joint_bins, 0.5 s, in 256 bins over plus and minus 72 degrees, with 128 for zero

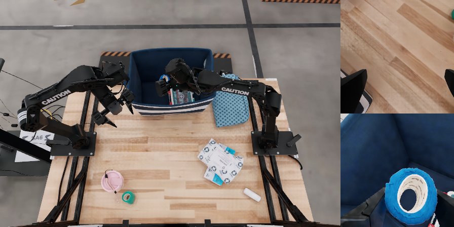R joints -18 112 105 -34 18 34, 219 40 249, 51 59 -63, 58 -77 -26, 45. L joints 27 75 82 -84 29 74, 34 210 257, -34 -38 -86, -65 75 -8, 79. Camera -303 13 1024, 42 0 -91, 0 -100 -1

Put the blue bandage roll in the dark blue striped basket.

117 167 153 133 124 101 1 107 112 82 131 133 111 255
